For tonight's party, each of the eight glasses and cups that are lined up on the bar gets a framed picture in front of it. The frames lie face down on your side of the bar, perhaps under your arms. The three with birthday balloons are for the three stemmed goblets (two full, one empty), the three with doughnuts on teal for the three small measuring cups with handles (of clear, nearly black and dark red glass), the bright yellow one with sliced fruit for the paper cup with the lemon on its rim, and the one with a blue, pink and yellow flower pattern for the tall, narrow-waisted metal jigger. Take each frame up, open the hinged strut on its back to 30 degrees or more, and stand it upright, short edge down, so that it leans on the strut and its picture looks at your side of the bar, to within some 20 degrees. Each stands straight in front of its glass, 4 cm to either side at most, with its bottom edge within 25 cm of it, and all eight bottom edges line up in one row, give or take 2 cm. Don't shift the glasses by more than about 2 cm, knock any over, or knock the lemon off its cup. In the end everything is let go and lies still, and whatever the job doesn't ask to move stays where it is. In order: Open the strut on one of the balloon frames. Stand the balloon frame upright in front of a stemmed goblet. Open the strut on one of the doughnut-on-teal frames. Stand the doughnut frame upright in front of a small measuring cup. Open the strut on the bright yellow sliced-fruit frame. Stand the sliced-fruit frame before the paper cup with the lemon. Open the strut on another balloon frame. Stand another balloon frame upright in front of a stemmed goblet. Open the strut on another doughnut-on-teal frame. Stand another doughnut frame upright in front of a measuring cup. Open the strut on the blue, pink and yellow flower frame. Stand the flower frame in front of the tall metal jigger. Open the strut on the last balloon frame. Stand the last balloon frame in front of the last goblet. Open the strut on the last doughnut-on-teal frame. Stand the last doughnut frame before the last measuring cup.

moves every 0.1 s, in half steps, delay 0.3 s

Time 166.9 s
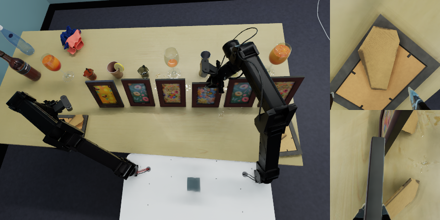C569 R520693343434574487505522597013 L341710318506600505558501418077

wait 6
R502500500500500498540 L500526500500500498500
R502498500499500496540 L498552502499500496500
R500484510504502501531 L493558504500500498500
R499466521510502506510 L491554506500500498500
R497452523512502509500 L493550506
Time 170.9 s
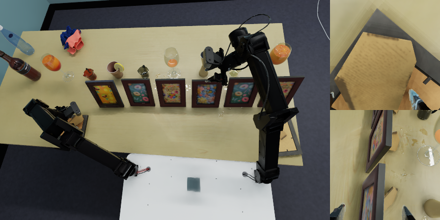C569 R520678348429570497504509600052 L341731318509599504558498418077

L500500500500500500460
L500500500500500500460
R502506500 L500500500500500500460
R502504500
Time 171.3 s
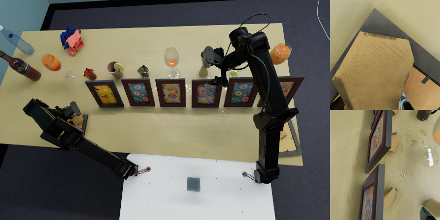C569 R520677348428570498504508600086 L341731318510599504558497418053

R500504500
hold
hold
hold
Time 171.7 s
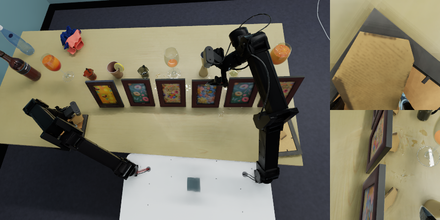C569 R520678348428570497504509600086 L341731318510599504558497418053

L500476500
L500452500
L506446499500498498490
L514452499
L526458498501494496490
L531458499501492496490
L541456501503488493490
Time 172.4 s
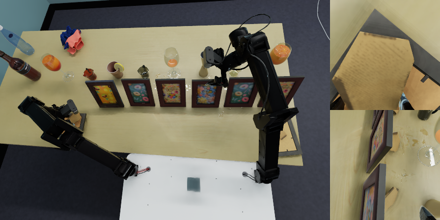C569 R520678348428570497504509599086 L341724318511599504558497418053

L550458503500488492490
L562460502502484489490
L570464502501482487490
R484496485512488497500 L574468502499480486490
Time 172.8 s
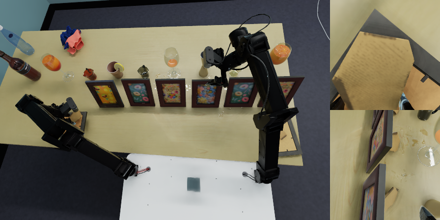C569 R520678348428570497504509599086 L347718318515599504562494422053

R469492470524478497500 L572472502499480486490
R460486460534472494500 L574474502499480486490
R463482463540470495500 L575474503501480487490
R466486467538472495500 L575474503499480488490
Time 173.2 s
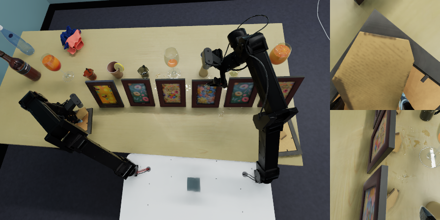C569 R518679346429570495500507600086 L360713318522597505568488428053

R466488467537472493500 L575476505499480486490
R466488467537472493500 L577478503498480484490
R465488465538472495500 L577478503498480484490
R466488467538474495500 L577478503498480484490
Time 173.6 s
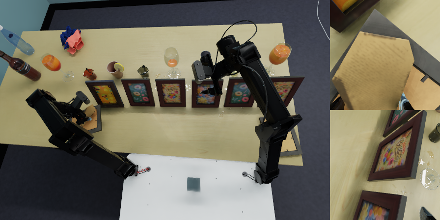C569 R510677337431573496481487597086 L374709319530595507575482436053

R464486467538474495500 L577478505500480484490
R464486467538474495500 L577476505500480484490
R466488467538474495500 L576476507498480484490
R466490467538474495500 L576476507498480482490
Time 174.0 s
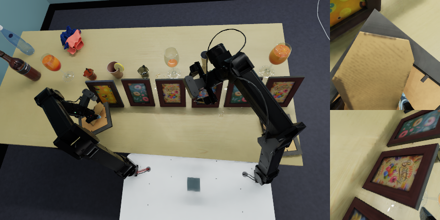C569 R503676330433574499465470589086 L386706319536593509579475444053

R466488467538474497500 L577476507497480480490
R464488467538474497500 L577474507497480480490
R464488469538474497500 L577472507496480481490
R464490469538474497500 L576472507495480479490
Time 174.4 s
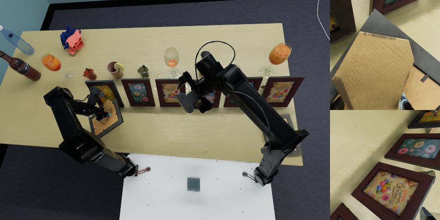C569 R495674322435576502448454572086 L400703320544589511582466453053

R464490469539476499500 L576470509495480477490
R460490470539476499500 L576470509497482476490
R459490472539476499500 L577468507497482476490
R458494477539476499500 L577468507495482477490
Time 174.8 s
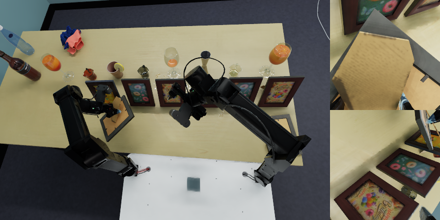C569 R487674312435576506435440547086 L416698321553584514582455464053

R454496478539476499500 L578466509494482475490
R450498481541476499500 L576466509494482475490
R449500483541476499500 L576466509494482475490
R443512494535478500500 L576464507494482473490
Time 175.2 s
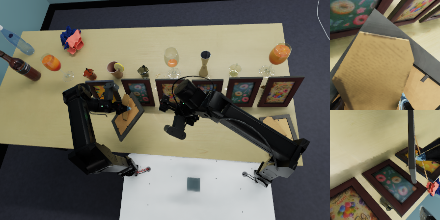C569 R478674305434575511428434520086 L430694321561578516579444474053

R444520505531484499500 L572464508496484472490
R464512512520492499500 L549474507497488480490
R474512520513498501500 L524482507499494488490
R476512528507502503500 L510488506502496491490
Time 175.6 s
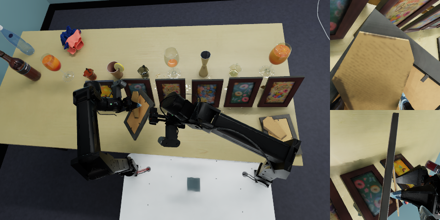C569 R468676300433572514426433494086 L443689322568571518573433484053

R476510530505504503500 L507490505503498493490
R481506527505502503500 L507490505503500493490
R483502522505502503500 L507488503503500493490
R484500520 L507488503503500495490
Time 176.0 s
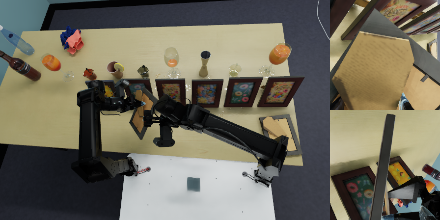C569 R462681302433572515426434488086 L447688322571568519570430489053

R488500517 L505492503
R489498517 L502494502
R489498517 L502496502
R489498517
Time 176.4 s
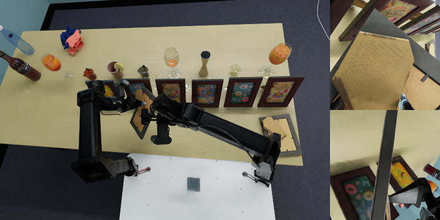C569 R460684305433572516426434488086 L447687322572567520569429488053

R489498515
R493496514
R494492512
R496490509
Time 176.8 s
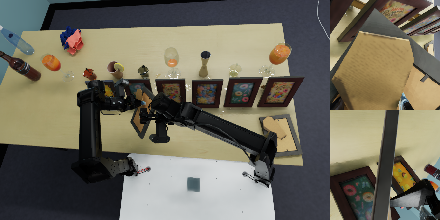C569 R458686306433572516426434488086 L448687323572566520569428488053

R498490509
R498490509
R498492509
R500494508
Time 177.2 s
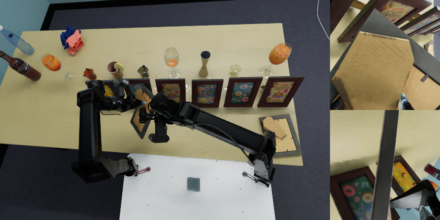C569 R457686307433572516426434488086 L448687323572566520569428488053

R501496506
R501498504
hold
hold
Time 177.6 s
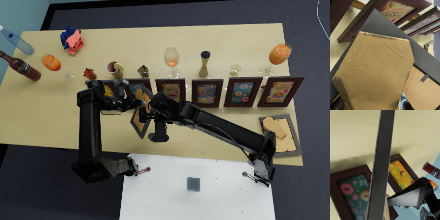C569 R457685307432571517427433488086 L448687323572566520569428488053

R500498500500500500460
R500498500500500500460
R500500500500500500460
R502502500500500500460
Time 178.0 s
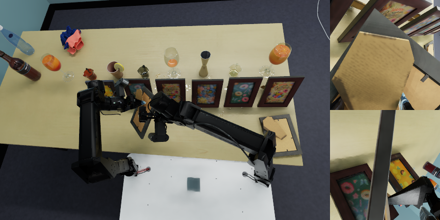C569 R457685308432571517427433487079 L448687323572566520569428488053

R502502500500500500461
R500502500500500500478
R500500500500500500488
R502500498500500500488
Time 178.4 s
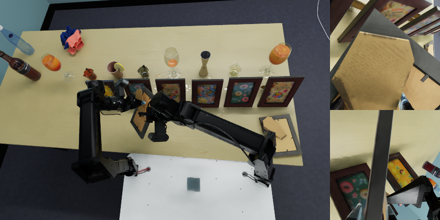C569 R457685308432571518427433487018 L448686323572566520569428488053

R502502498500500500488
hold
hold
hold
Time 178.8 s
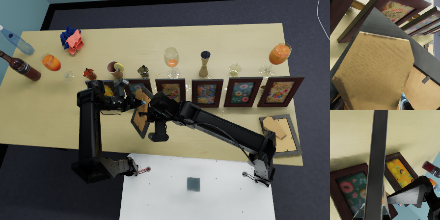C569 R457685308432571518427433487013 L448686323572566521569428488053

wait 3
L493496497511490495490
L489490496521478493490
L487486497529472491490
R501498506 L488486501531472491490
R501500506 L493490504519484494490
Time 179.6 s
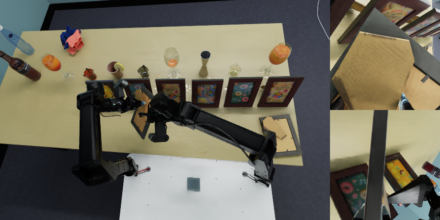C569 R457685307432571517427433487013 L447686322572564526568428488053

R499498504 L493490504517486494490
L492490500521482493490
L492490500519482496490
R499498504 L492490502519482496490
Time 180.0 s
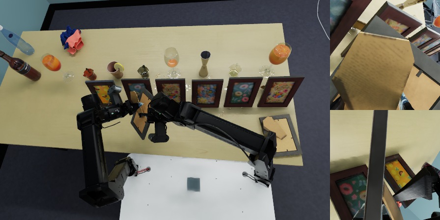C569 R457685307432571517427433487013 L445684321569556546567427488052

L490492500521480493490
L490492500519482494490
L495494503512492497490
L497496505
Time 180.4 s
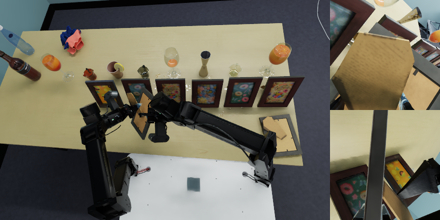C569 R457685307432571517427433487013 L444683319564547561566426487052

L499498504
L499498504
L499498504
L499498504
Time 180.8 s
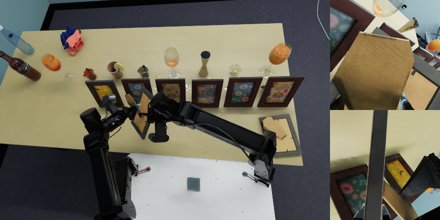C569 R457685307432571517427433487013 L443683319561542567566426486052

hold
hold
hold
hold
L500500500500500500517
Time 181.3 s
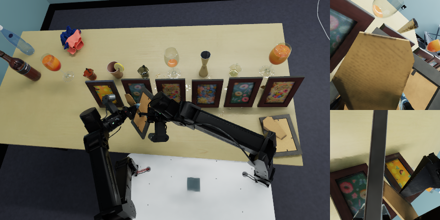C569 R457685307432571518427433487013 L443683319561542567566426486052

L500500500500500500517
L500500500500500500514
R499496494 L495504503
R498494492 L495504503
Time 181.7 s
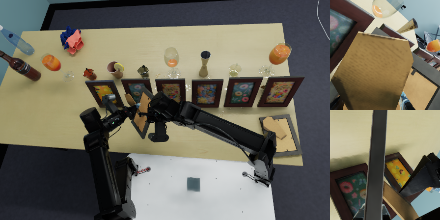C569 R457685308432571518427433487013 L443682319562541566565426485060

R497496495 L495504503
R497496495 L496504501
R499496496 L496504501
R500496498
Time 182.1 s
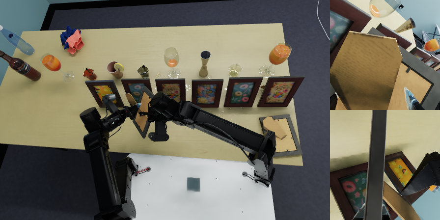C569 R457686308433572519426434488013 L444682319563541566565425484069

R500496500 L484492483
R498494500 L469482464
R509478523502514508490 L467470462500494490500
R519464547503528514490 L471468470497490480500
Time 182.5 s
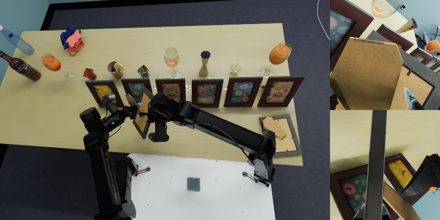C569 R457686308433572517426434488013 L442682319561542567566426486069

R523454566504538519490 L472470494495484470500
R525456574505542521490 L474474514492482465500
R518458568501540524490 L474474529492480463500
R508456560500536529490 L471474535492478463500
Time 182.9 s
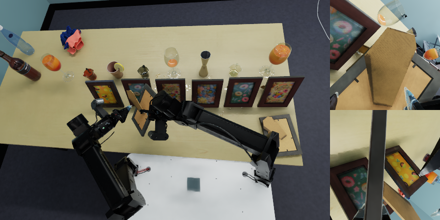C569 R459682311430568524429430494013 L434677315558539572562422493069

R496454556499532533490 L470476538489478461500
R491456558498532535490 L470480538487478460500
R485460561496530538490 L470480540487478460500
R482470566496530538490 L471482542487478460500
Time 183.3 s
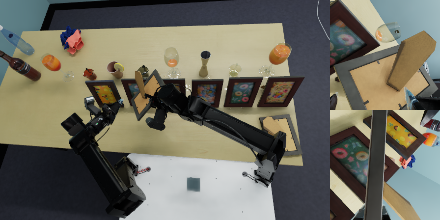C569 R461674323428557541441420508013 L428673320554532578545411505069

R477486571494530536490 L473486545487476460500
R476490573492528539490 L476488549487476462500
R472492576493528541490 L488490556488476464500
R475492578495528540490 L500494562486478466500
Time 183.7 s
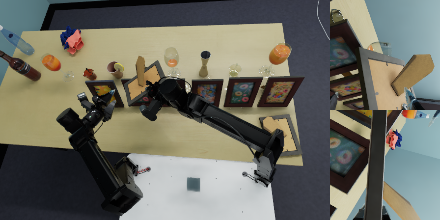C569 R458668333425541552463409519013 L422670328550526583520404518069

R483490553498520527490 L503496540491484477500
R496488528499510515490 L513500530497490488500
R501486512501504506490 L525504527499496494500
R500488508503504503490 L526502523
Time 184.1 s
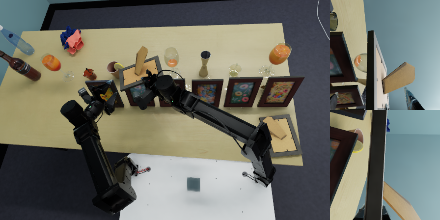C569 R453670345427529562486405528013 L421669338544523587497404528069

R502492508 L519502520
R502494508 L516504517
R502496508 L516504515
R501496506 L513502511
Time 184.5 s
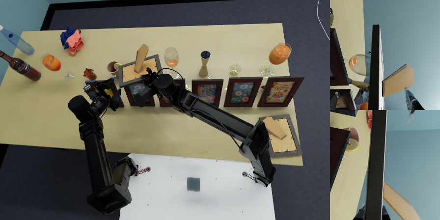C569 R452669347427527563490405529013 L426669342543523587493405529069

R501498504 L511502512
L509502510
L509502510
L510502510
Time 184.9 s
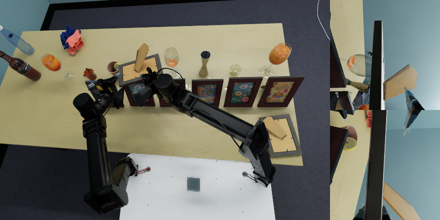C569 R452668347428526564491404528013 L429670344543523587492405529069

L506502507
hold
hold
hold
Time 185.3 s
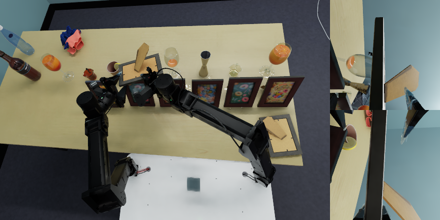C569 R452668347428525565491404528013 L431670346543523587492405529069

L499498504502498500460
L499494506502498500460
L499494506500500500460
L501494504500500500466
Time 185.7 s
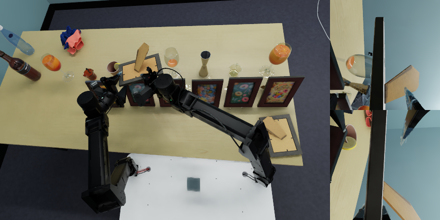C569 R452668347428525565491404528013 L431670347542523587492405529069

L500494502500500500478
L502500500500500500489
L502500500500500502489
L502498500500500502489
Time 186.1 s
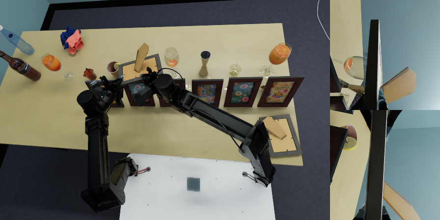C569 R452668347428526565491404528013 L431670348542523588492405528013

hold
hold
R500498500500498500540
R500498500500498500540
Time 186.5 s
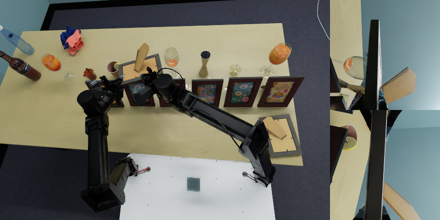C569 R452668347428526565491404528013 L431670348541523588491405529013

R500500500498498500540
R500512498497500497540 L500492500
R502514498495500497526 L500492500
R502514498495500497511 L500492500
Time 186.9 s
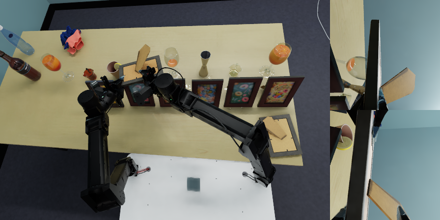C569 R452666348428523565493404526042 L431671348541524588492405530013

R500512498 L502494500
R500508498 L502496500
R500506498
hold
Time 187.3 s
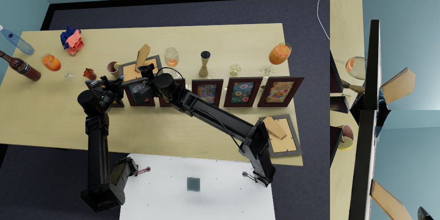C569 R452667348428524565492404527082 L431670348541524588493405529013

R511496477
R523488456
R528474444
R529468446
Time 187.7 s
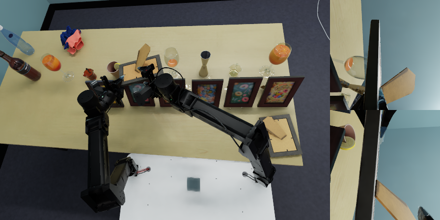C569 R453668347428526565491404528082 L431670348542523588493404529013

R544480457497506503500 L473500508495492507490
R557492462490510500500 L444500517491482516490
R568504474485514497500 L423500524489476523490
R569514480481514496500 L419504523487474524490
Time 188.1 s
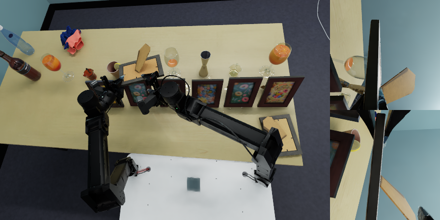C569 R457665338427526564491405529082 L431670348542523588493404529013

R573524485476516495500 L421506520487476524490
R575526489474518496500 L420506518485476524490
R576526491474520496500 L420504518485476524490
R574528491476518495500 L422504516485478526490
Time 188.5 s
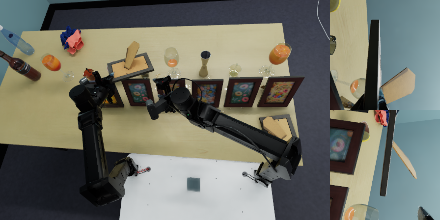C569 R470665330432533566492408539082 L418669352526533591500406534013

R576530493476518493500 L422502516485478524490
R574530491474518494500 L419502514485478524490
R573530489474518496500 L419502514485478524490
R573532487474518496500 L419502514483478524490
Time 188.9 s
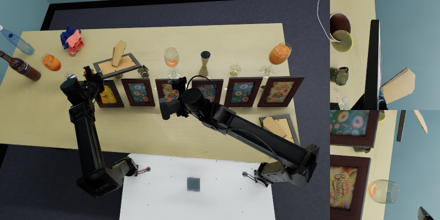C569 R485668328441545567495415553082 L404669356507543590508410542013

R573532487476518495500 L419502512483478524490
R573532487476518495500 L418504510481478525490
R573532487474518496500 L418506508481480525490
R573532485474518496500 L420506508479480525490
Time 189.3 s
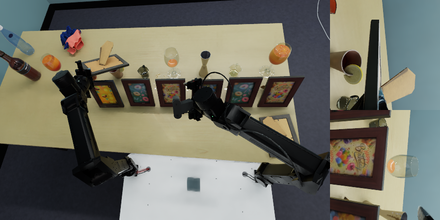C569 R499672326450557565500425566082 L390669360489550586514415551013

R572532484476516495500 L419508504477480526490
R572532484476516495500 L418510502475480526490
R570532484477518497500 L415512497473480527490
R570534484477518497500 L414512493471480525490
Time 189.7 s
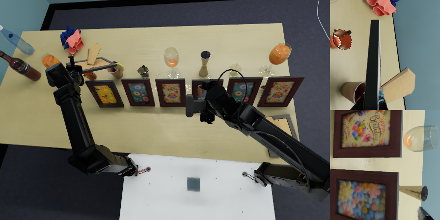C569 R513677323458567562507435576082 L375670363472556578519424562013

R572534482476518495500 L416512482467480526490
R572532482474518496500 L420512471465482525490
R570534482474518496500 L423514460460484523490
R569534480477518497500 L423514452458484524490
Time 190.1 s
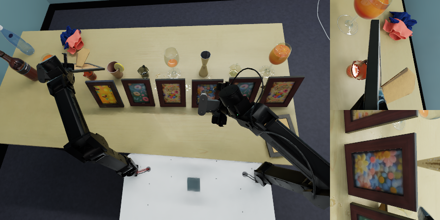C569 R526681321467575557516445582082 L361672365455562565522437575013

R569534478477516497500 L426514447456484522490
R571532478477516497500 L427512443455486520490
R569532478476516495500 L429510440455486520490
R568534476476516495500 L428508438453484521490
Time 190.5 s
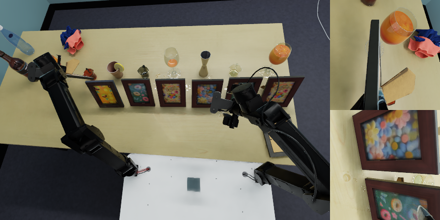C569 R540686318475583549527457586082 L347674360442567547523458588013

R568534476476516495500 L429508440453484521490
R568534476477516497500 L429508440453484521490
R566532475479516497500 L427506443452482521490
R566532475479516497500 L427504443452482521490
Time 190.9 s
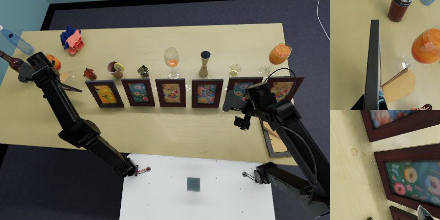C569 R554691315482589541538468587082 L334676353432568527520482596013

R566532475477516497500 L437514457455482518490
R566532475477516497500 L444520472460482515490
R564534473477516497500 L469526501474488510490
R566534473477516499500 L492530520487492505490
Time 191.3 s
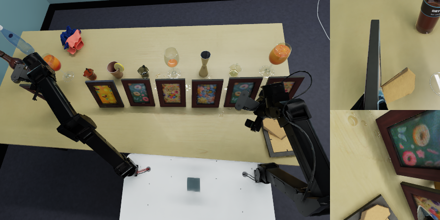C569 R567696312488594532549477584082 L321678347423564506513507599013

R566534473477516499500 L503530522491494504490
R564532473477516499500 L505530521489494505490
R536520479484508500500 L500516500489492507490
R532520480485508499500 L497514486487490507490
